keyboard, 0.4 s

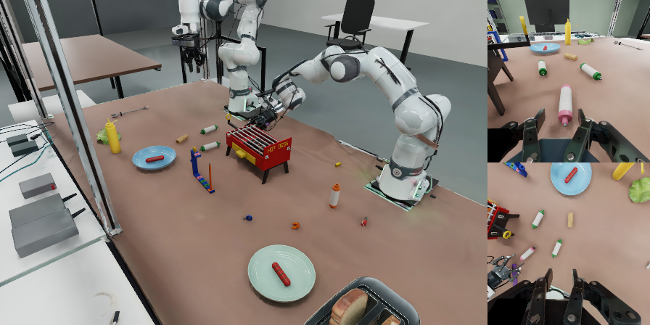R -247 464 1560, 1 100 0, -90 0 44, 36. L 20 774 1509, -83 50 -24, -28 -1 96, 58. Camera 806, 0 55 84, 100 0 0

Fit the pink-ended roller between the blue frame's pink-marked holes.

R> x1 L> a9 f5 s2 x1
